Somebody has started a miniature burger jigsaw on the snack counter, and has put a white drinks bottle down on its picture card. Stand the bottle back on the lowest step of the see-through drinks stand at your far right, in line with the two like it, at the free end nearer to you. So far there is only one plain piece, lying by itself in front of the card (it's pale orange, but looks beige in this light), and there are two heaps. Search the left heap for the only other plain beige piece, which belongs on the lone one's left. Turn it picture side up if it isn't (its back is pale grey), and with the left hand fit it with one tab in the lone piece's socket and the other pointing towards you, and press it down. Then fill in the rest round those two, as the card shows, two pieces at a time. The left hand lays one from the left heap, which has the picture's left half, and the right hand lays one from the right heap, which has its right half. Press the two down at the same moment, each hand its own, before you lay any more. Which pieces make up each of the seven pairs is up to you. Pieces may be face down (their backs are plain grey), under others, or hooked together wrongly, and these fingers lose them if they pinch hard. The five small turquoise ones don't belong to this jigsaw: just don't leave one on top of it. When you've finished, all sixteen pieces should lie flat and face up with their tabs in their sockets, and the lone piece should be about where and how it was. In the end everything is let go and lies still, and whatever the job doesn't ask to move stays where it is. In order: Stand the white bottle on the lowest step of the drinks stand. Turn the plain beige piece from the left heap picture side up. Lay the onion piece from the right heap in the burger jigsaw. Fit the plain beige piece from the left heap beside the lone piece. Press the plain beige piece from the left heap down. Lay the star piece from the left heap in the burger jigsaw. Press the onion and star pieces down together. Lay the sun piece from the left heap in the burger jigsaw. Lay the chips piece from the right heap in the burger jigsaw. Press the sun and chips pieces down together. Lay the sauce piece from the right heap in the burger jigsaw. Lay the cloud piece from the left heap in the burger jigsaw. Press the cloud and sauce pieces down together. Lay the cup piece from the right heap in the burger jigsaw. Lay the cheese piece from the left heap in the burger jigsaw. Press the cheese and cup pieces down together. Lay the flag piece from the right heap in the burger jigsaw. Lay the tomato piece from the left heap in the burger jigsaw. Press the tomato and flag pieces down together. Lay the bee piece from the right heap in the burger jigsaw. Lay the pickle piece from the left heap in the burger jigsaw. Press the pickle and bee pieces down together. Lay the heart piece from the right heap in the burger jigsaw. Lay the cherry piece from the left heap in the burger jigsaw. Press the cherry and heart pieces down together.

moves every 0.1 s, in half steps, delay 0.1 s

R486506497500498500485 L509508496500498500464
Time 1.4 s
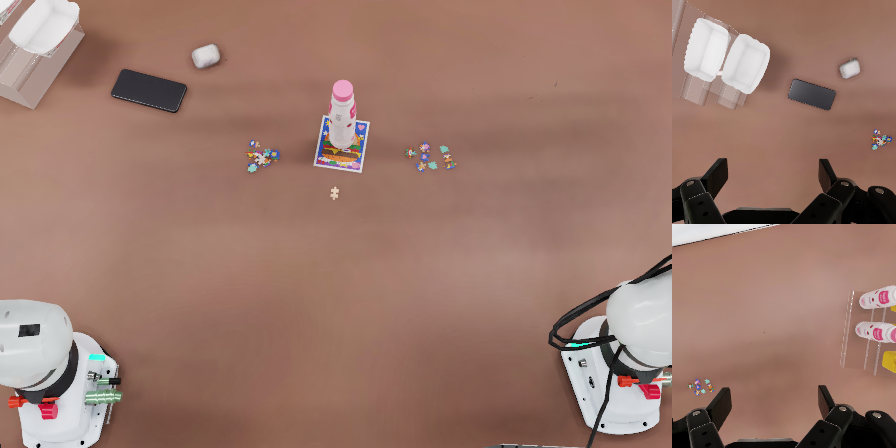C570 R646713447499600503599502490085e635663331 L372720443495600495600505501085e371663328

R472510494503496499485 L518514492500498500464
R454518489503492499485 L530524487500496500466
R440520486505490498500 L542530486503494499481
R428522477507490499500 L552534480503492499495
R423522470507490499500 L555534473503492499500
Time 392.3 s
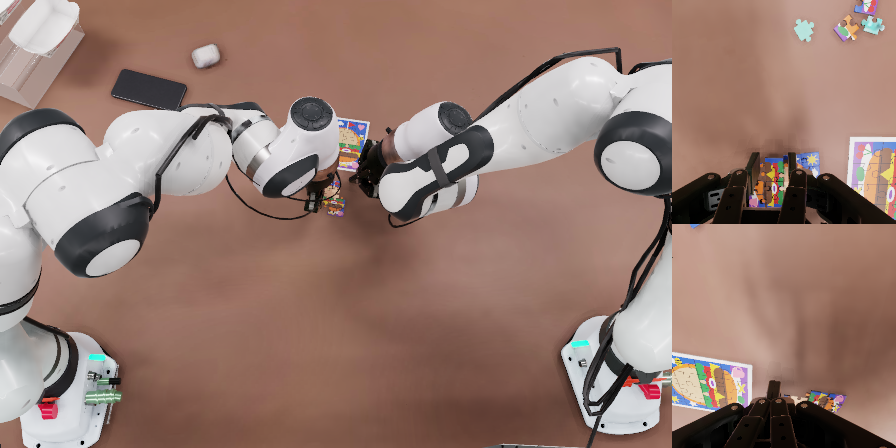C570 R508821393457590509502510401000e601682350 L490825383500600500517500599028e419681327

R501494498
R501494498
R501496498
hold
hold
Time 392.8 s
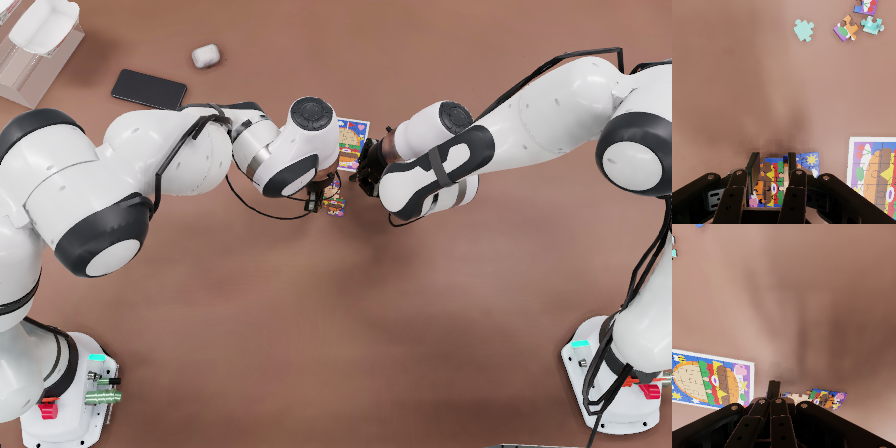C570 R508820393457590509502511401000e601682350 L490825383500600500517500599028e419682327

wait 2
L500500500
L498502499
L498504499
L498506499
L498506499
L498506499
L498506499
L498506499
L498506499
L498506499
L500506500
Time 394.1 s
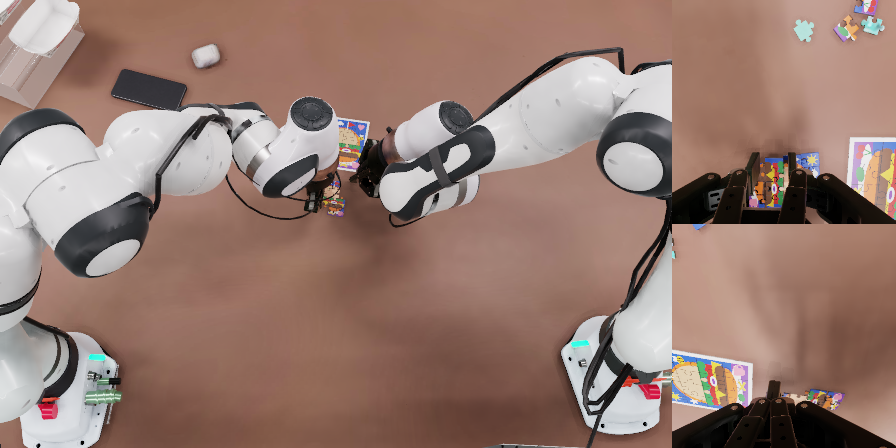C570 R508821392457590509502510401000e602681350 L490825383500600500517500599028e419682327

L500504500
hold
hold
hold
hold
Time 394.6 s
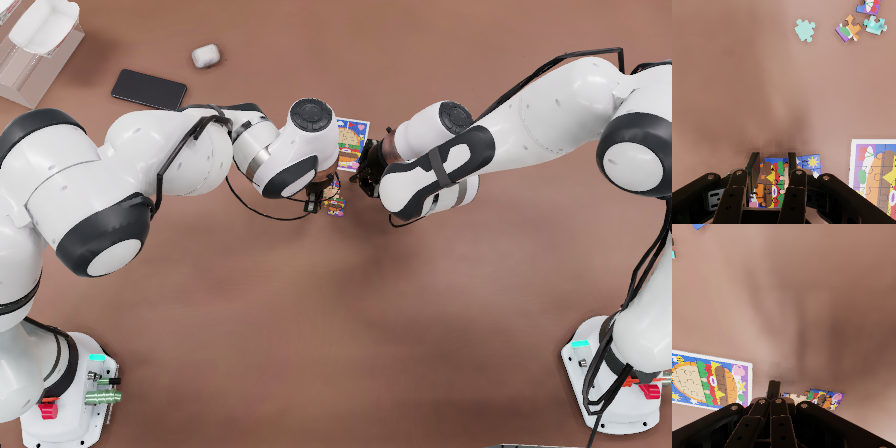C570 R508821392458590509502510401000e602681350 L489826383500600500517500599028e420682327

hold
L500500500500504500500
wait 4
L500500500500502500507
L500500500500502500507
L500500500500500500507
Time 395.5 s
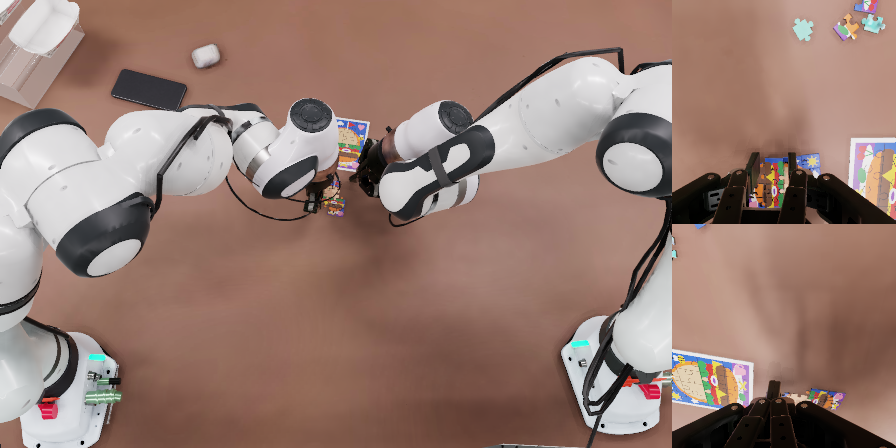C570 R508820393458590509502511401000e601681349 L490825383500600500518500598031e420682327

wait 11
L500490500
L500480500
L500478500
L502478501499498497500
R479498500 L504468500497488480465
R459492501 L507458499493478462465
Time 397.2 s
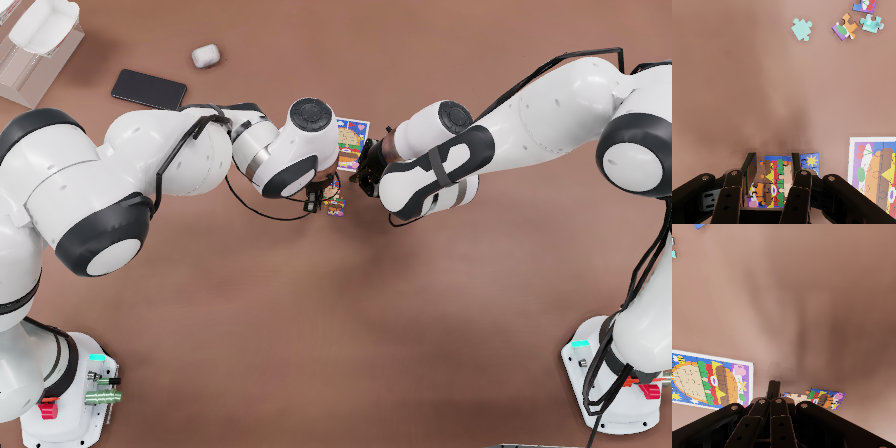C570 R508820393458590509502510401000e601681349 L490825384501600500518499598034e418681328

R439496499 L507462495490466442467
R428502500 L498468492489462431482
R445506500 L487484491494468444500
R467512503 L480498491497476460500
R488516505 L484500492498484478500
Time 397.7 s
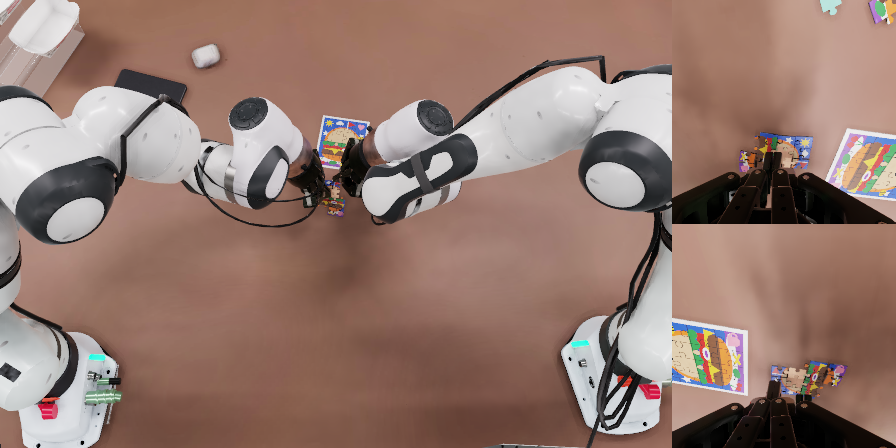C570 R498818392458590509502511401000e595682346 L494822385536593500499500600000e408679336

R500518509 L498504492497492489500
R502518510 L504506493497494496500
R501516507 L506506492
R497514505 L506506492
R498508504 L506506492
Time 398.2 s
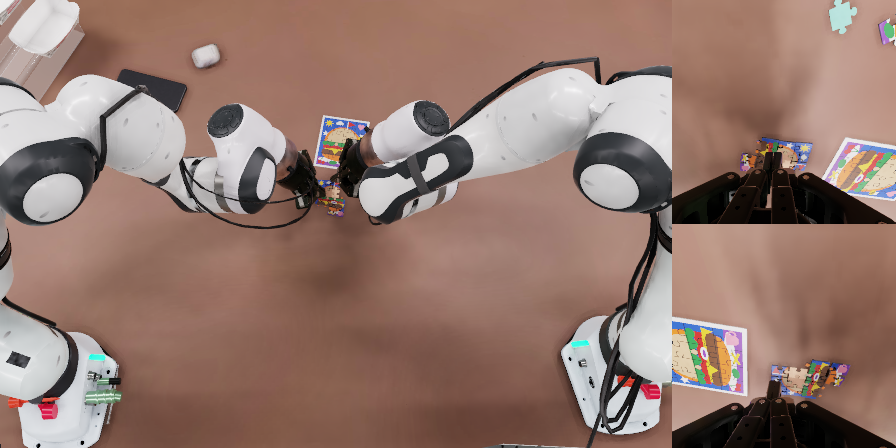C570 R498820392458590509501510401000e594683346 L492821385541591502495500600000e403679340

R498504504 L506506494
L505506496
L502504501
R499496497 L502502505
R499496497 L501502507
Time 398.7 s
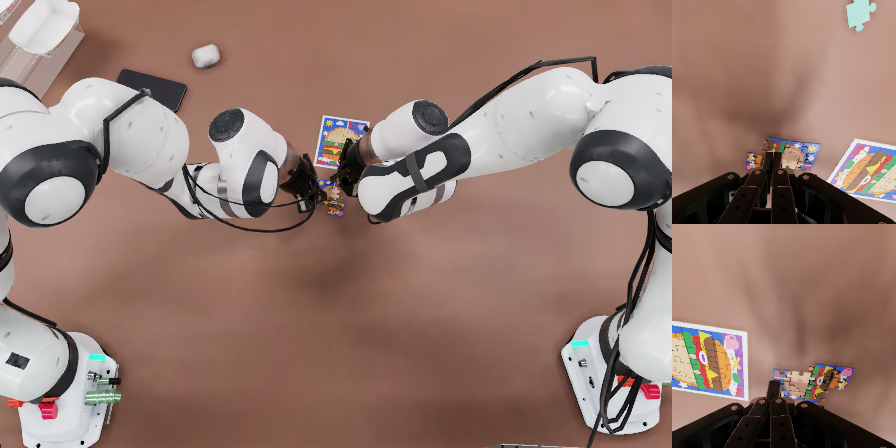C570 R498821393458590508501510400000e594684347 L492822383542591501494501600000e404679340

L501500507
L500500504
hold
hold
R503502499 L499504497
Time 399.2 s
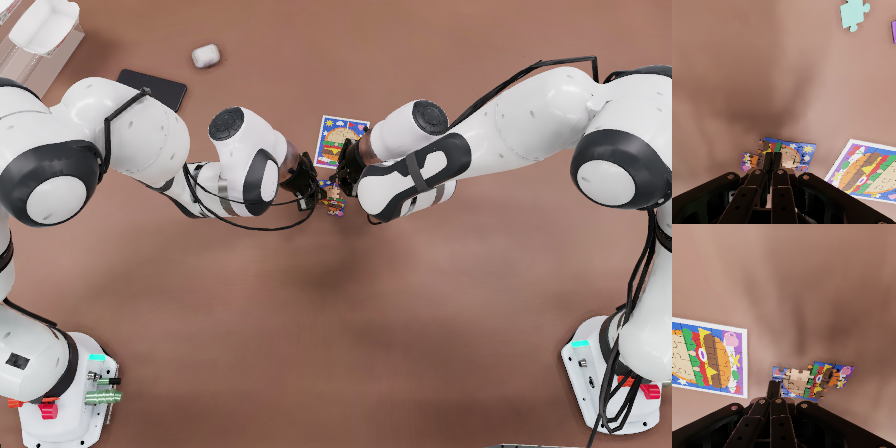C570 R497821393457590508502510401000e594684347 L492822384542591502493501600000e404679340

R504506497 L499506497
R505510496 L497510496
R506514494 L496510498
R506516494 L498510499
R506518494 L498510499
R506518494 L497510501
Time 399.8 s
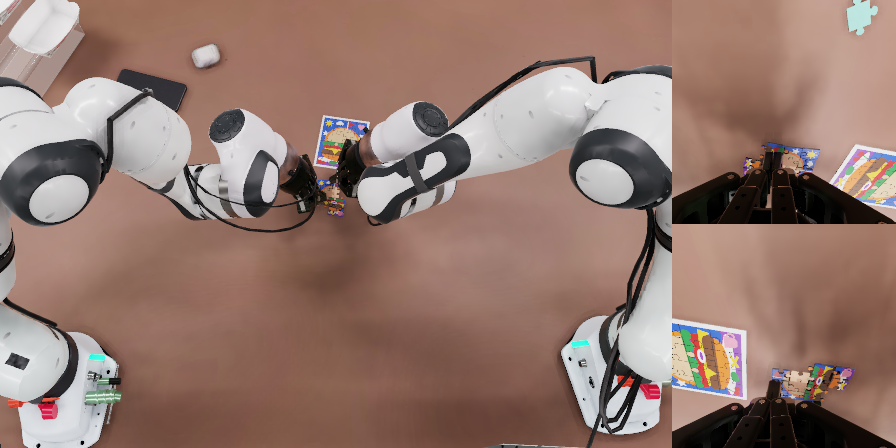C570 R497822393457590509502511401000e594685348 L492824383541591501494501600000e404680341

R506518494 L498510499
R507516490 L496510498
R508516489496500498500 L497510496498500499500
R510516485 L495510493
R511516483 L494514490
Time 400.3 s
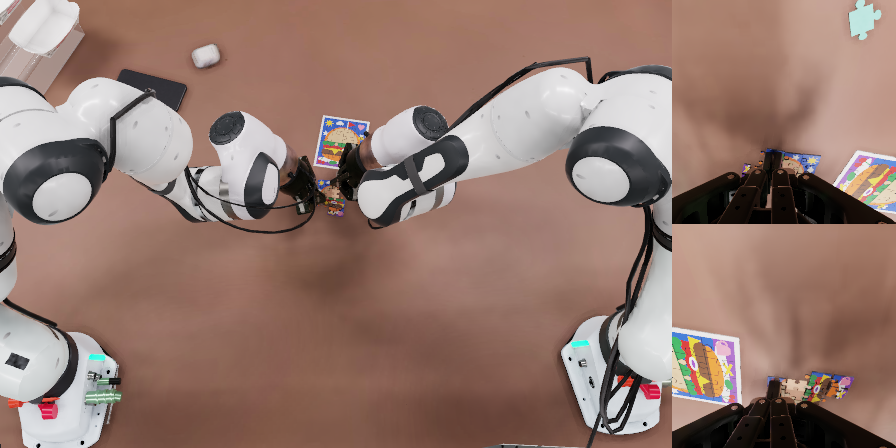C570 R498824392457590508502510401000e593686349 L492825383541591502494501600000e405681341

R511514483 L494514490
R512514486 L494514490
R512514486 L494514490
R511514488 L494514490
R511514488 L494514490
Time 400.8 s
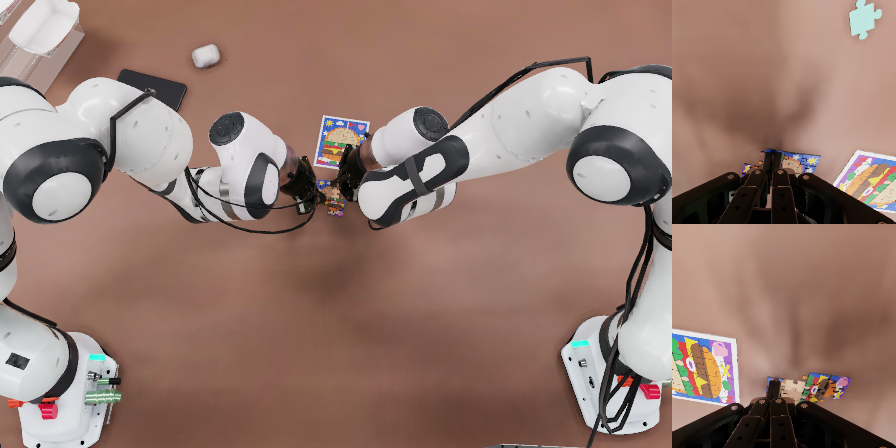C570 R498824391457590508502510401000e593686349 L492825383542591502494501600000e404681342

R511514488 L492514489
R508500493 L495500493
R506488497500500500500 L496488495499500497500
R504476502 L499476497
R502464505 L500464500
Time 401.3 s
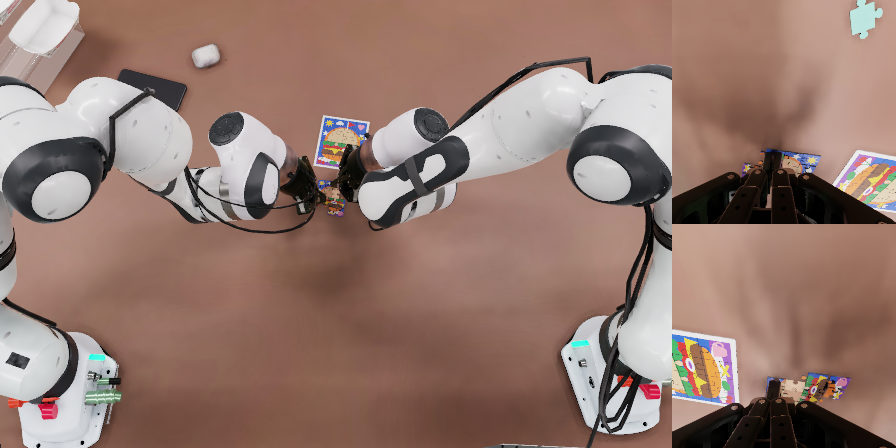C570 R498824391457590508502510401000e594686349 L492825383542591502494501600000e404681342

R502458505498498499500 L497456501
R503452506496498498500 L497448501
R506444506492496498500 L496436500500500500500
R507438508489494499500 L493428496
R509434509489494499500 L489426494
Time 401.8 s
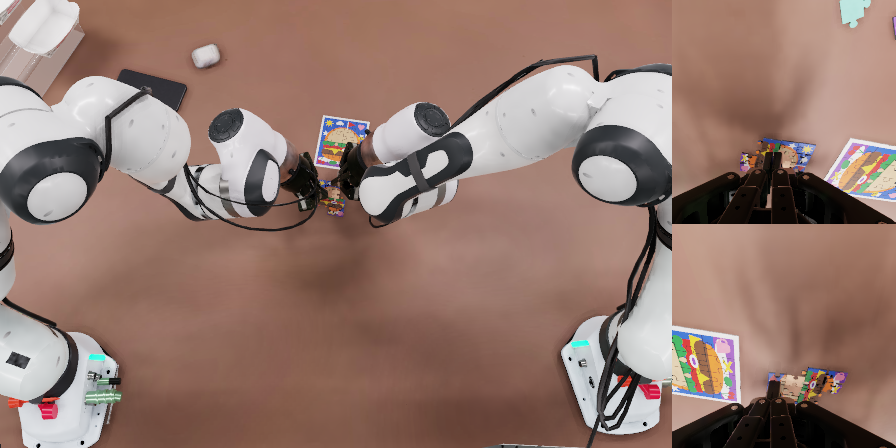C570 R499822391458590506503508400000e595684348 L493821385543590503494500600000e403680341

R506432510489494499500 L486430492499498502500
R504436509489494499500 L482446491
R501442507491496500500 L481462485498496504500
R496452507493496501500 L479474484497496505500
R494462506 L480478482497496505500
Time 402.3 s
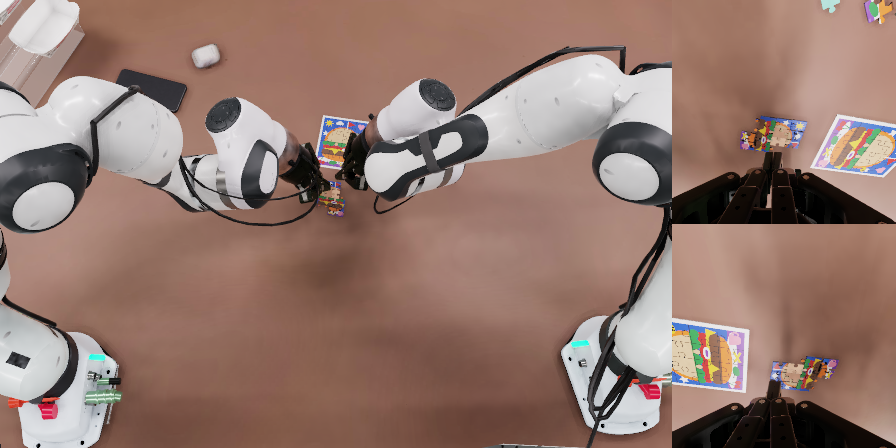C570 R501815392458591499506501400000e600680347 L494815386544590503495499600000e402676337

R493470505 L481478485497496505500
R493474505 L481476485497496505500
R493474505 L483476489
R494474506 L488478493
R497480505 L492484498
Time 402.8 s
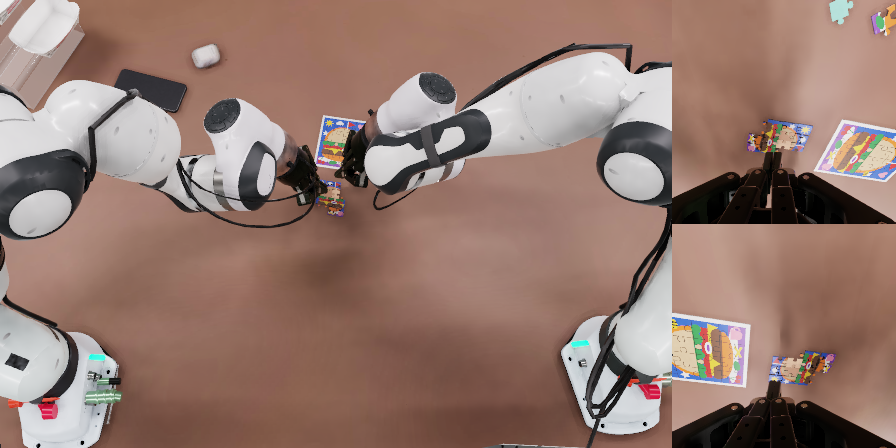C570 R500813392458591497507500400000e601679346 L492813384543590503494500600000e402674335

R501488503 L497494501
R504498502
R504504502 L503508504
R504508500 L505508503
R504508500 L505508503
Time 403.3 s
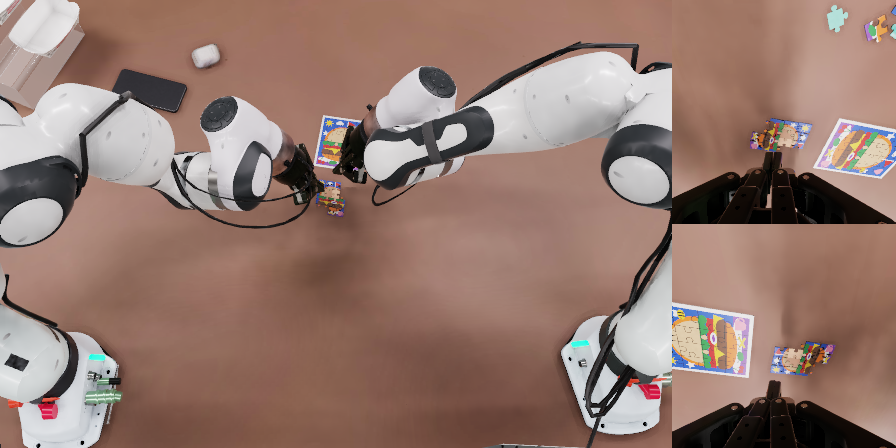C570 R499810392458590497507500400000e601678345 L491811383542591503494500600000e401672332

R503508499 L505506503
R503506499 L505506503
R501506498 L505506503
R501506498 L505506503
R498504499 L507506504
L507504504
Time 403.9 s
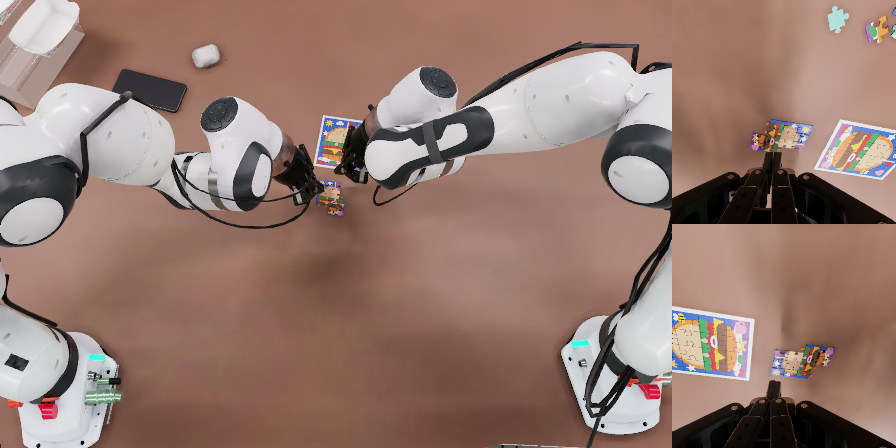C570 R500810393458591497507499400000e601678345 L491812383541591503494500600000e401672332

L508502506
L506500506
L504498505
hold
hold
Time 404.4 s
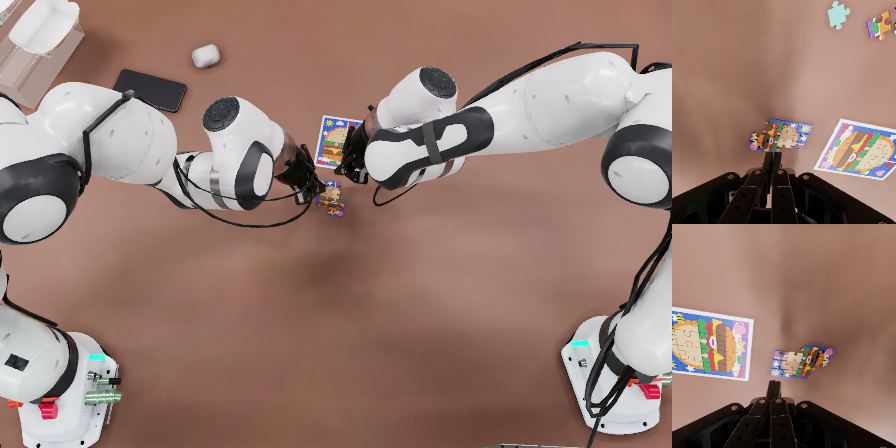C570 R500811392458591496507499400000e601678345 L492812384542591503494500600000e401673333

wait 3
R517500507504496493500 L492500502500508509500
R537500511504490484500 L485500508500518516500
R572498518507484474532 L476500515499530531528
R598490521508480468532 L470492518501538541528
R626482527510478464531 L462486525503544549527
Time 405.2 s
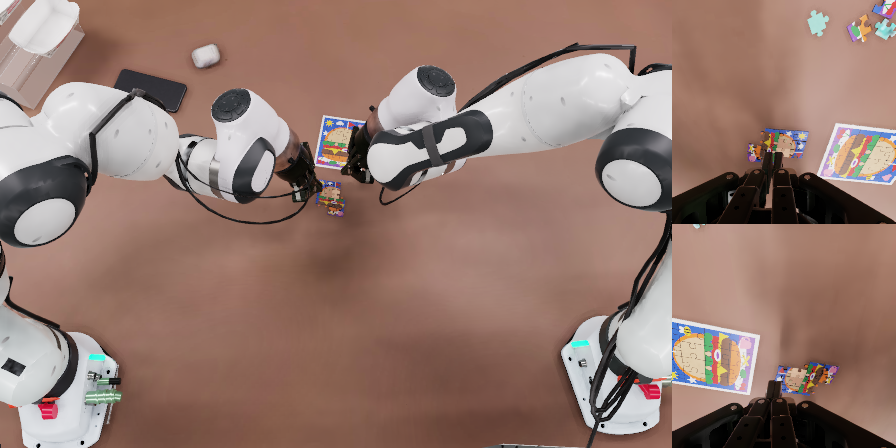C570 R505814394465593497513501401008e600678344 L489814385533594499505499600008e403673332

R647478526511478463518 L454482530508548552515
R661488521512478461505 L443482540510556544500
R669496515513478459500 L432488547511562535500
R650512508514478462500 L421498555507570522500
R629524501514478465500 L411506561502576513500
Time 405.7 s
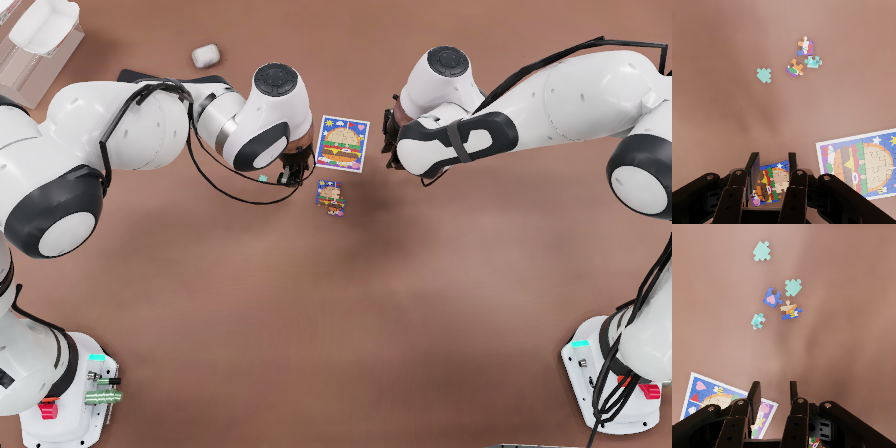C570 R529814402486599501528505404032e603674340 L480812393504600500540498592029e406674330

R591534495509486475500 L413516560499578506500
R562538490506494485500 L415522557498578504500
R538536493504498493500 L434532539496570503500
R522536496 L451538524497560501500
R515528497 L474542511498540499500
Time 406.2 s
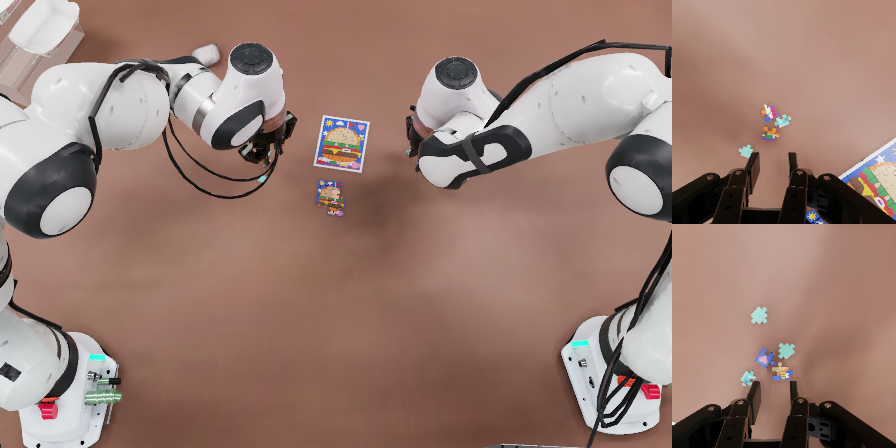C570 R543821403496600504536505407032e604673339 L464816405500600501576500565029e403675335

R513518498 L489544503498524499500
R510508498 L498540499499514497500
R509502500 L501536498499510497500
R509500500 L503520499499508497500
R511500501 L502508501499506497500
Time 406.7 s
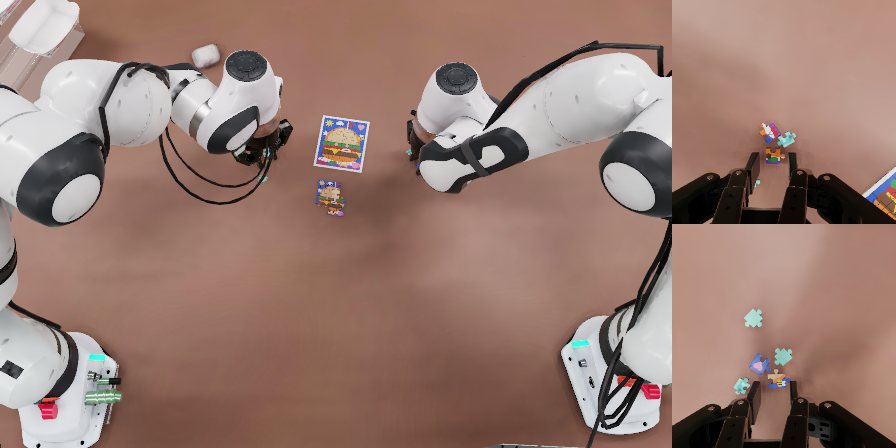C570 R543824402497600504537505407032e603674341 L461824405499600500583501555029e404679339

R509500500
R507500499 L503494504
R505500496 L503494504
R504498497 L503494504
R502498496 L503496504
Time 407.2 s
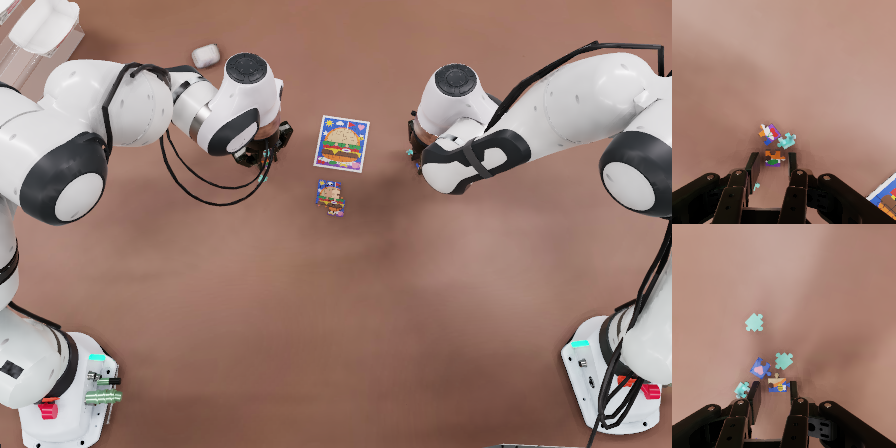C570 R544824403498600505537505407032e603674341 L461825405499600500584501554029e404679340

R501496498 L502496501
R501496498
R501496498
R501496498
R501496498
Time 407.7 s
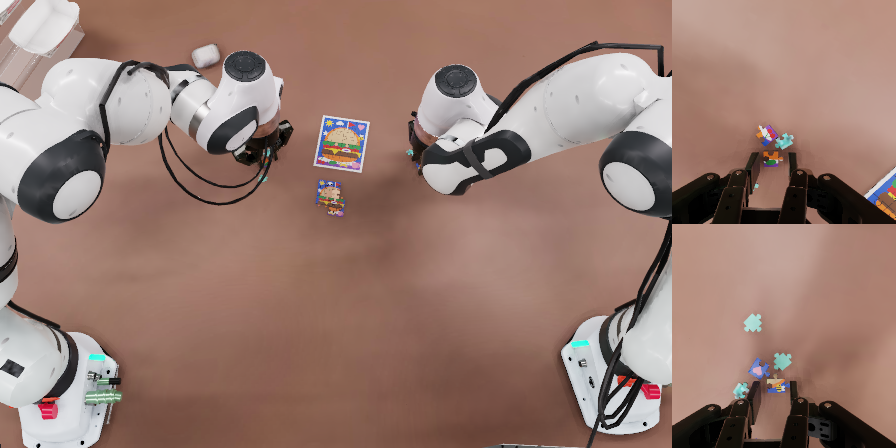C570 R544824403498600505536505407032e603674341 L462825406500600500585500553029e403679340

R501496498
R501496498
R501498498 L498500499
R503500499 L498504499
R503504499 L499506497
R501506498 L499508497
R501508498 L499510497
R500508500 L499512497
R500510500 L499514497
R500512500500502500500 L499516497
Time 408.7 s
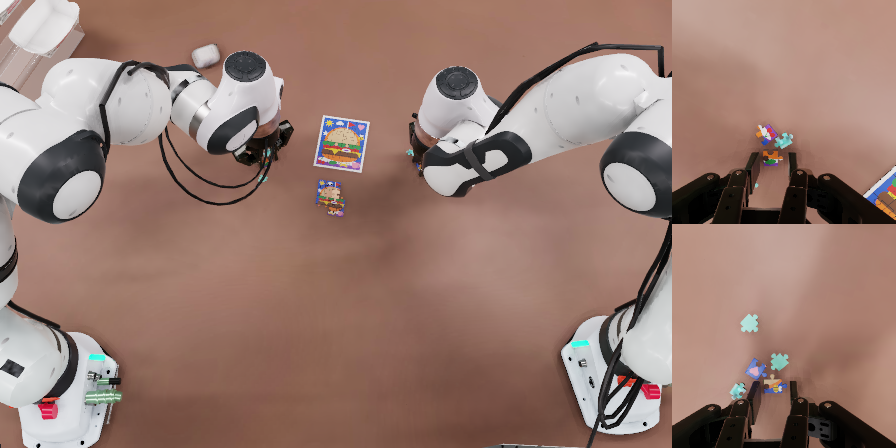C570 R545824402498600505536506407032e603674341 L462825406500600500585500553029e403679340

R499510502 L499514497
R499510502 L499514497
R498508504 L499512497
R498508504 L499510497
R498508504 L499510497
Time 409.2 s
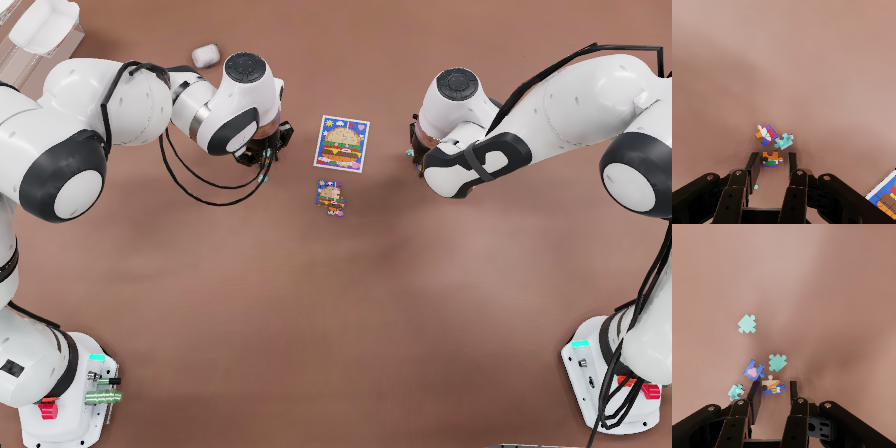C570 R545825402498600505536506407032e603674340 L462826406500600500585500553029e403680341

R498508504 L498506499
R498508504
R498508504
R496508503
R496508503
R496506503
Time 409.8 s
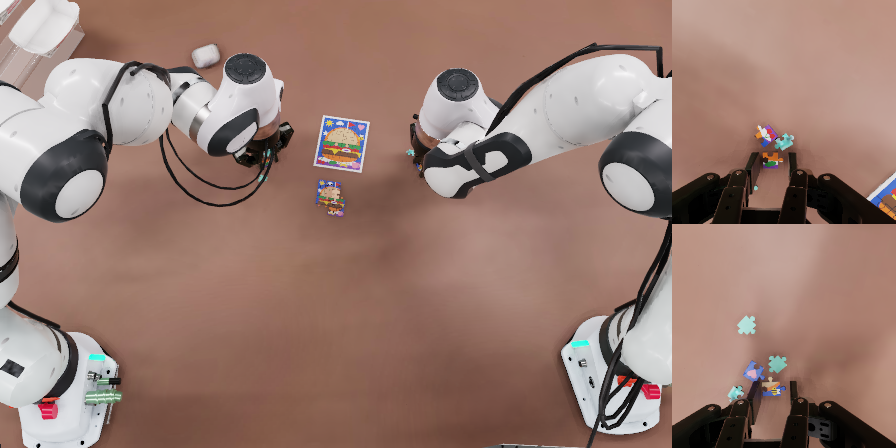C570 R545825402498600505536506407032e602675341 L462826406500600500585500553029e404680341

R496504503
R496504503
R496504503
R496504503
R496504503
R496504503
R496504503
R498504504
R499504502
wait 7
R500502500498500499490 L498502499500498500490
R500502500498500499490 L498502499500498500490
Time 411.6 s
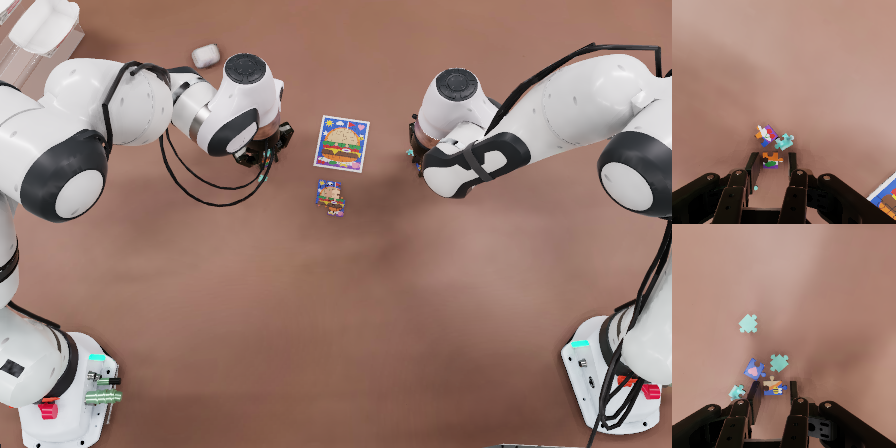C570 R545825402498600505536506407032e602675341 L462826406500600500585500553028e404680341

R500502500498500499490 L498502499500498500491
R504498497 L499504497
R505498496 L499504497
R505498496 L499504497
R505498496 L499504497
R505498496 L499504497
R505492496 L499498497
R505486496 L499492497
R505480496 L499486497
R505476496 L499482497
R505476496 L499482497
R504476497 L499482497
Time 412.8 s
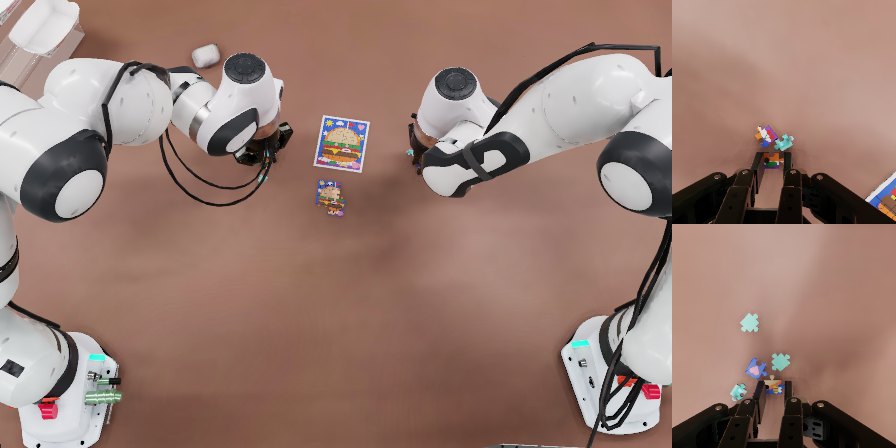C570 R544825402498600505536506407023e602675341 L462826406500600500585500553019e404680341

R504476497 L499482497
R504476497 L499482497
R505476496 L499482497
R505476496 L499482497
R505476496 L499482497
R505478496 L498486495
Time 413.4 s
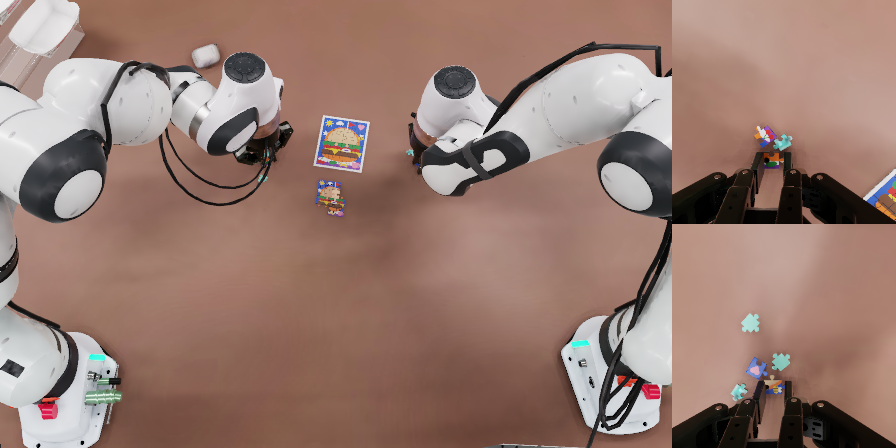C570 R544825402498600505536505407023e602675341 L462825406501600500585499553019e403680341

R503482495 L498492492
R503490495 L498498492
R504498493 L498500495
R505504491 L500502496
R503506490
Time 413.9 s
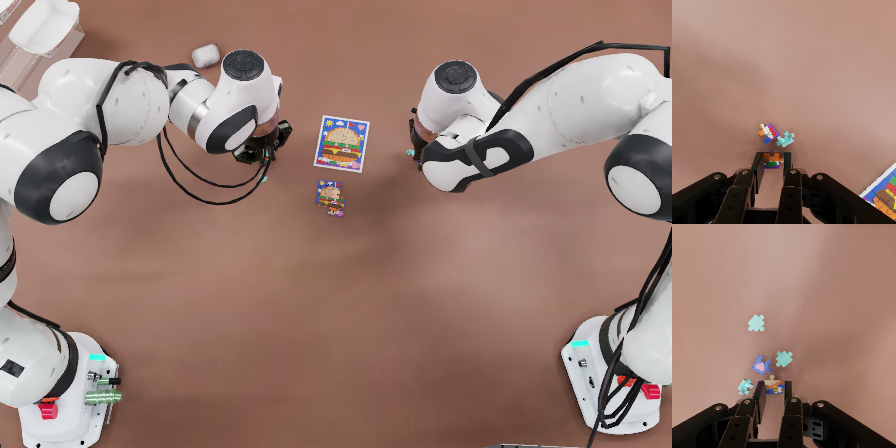C570 R545822403499600505536505407023e603673339 L461824406500600500585500553019e403678340

R501504494
hold
R495498502
R495498504
R496498503
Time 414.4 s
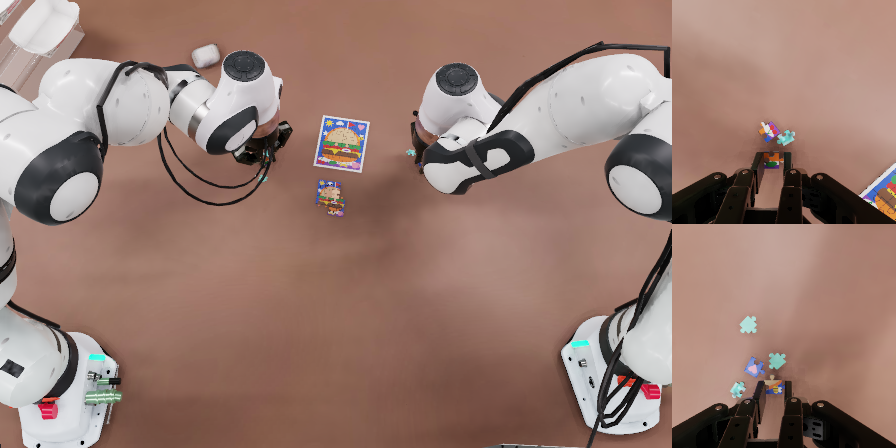C570 R545822401499600504535504407023e604673339 L461824405500600500584500554019e403678340

hold
hold
hold
hold
R496498500500496500500 L498496495500508500500
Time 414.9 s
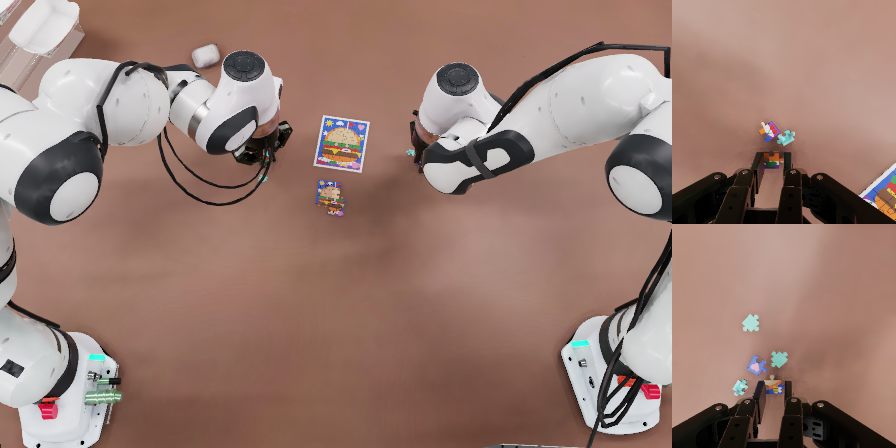C570 R545822402498600505536505407023e604673339 L461824405500600500584500554019e403678339

R492494498500490500500 L495490488500516500500
R488492496500478500500 L487488466500536500500
R487492495500466500500 L476486447500556500500
R486494497500454500500 L467486421500568500500
R486496497501448498500 L459486408503574499500
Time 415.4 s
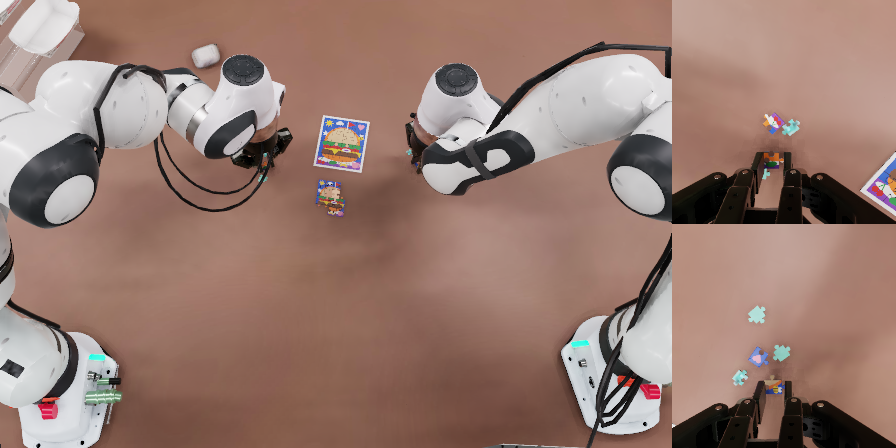C570 R543821401497600505547506412023e604673339 L460823400500600498591501541019e402676338

R481496497501442498500 L453488402504576497500
R477496497501438498500 L448490402505576498500
R471496496500432496500 L451492410505576498500
R467498498500428496500 L455494419506576497500
R462500498500426496500 L465496438506564497500
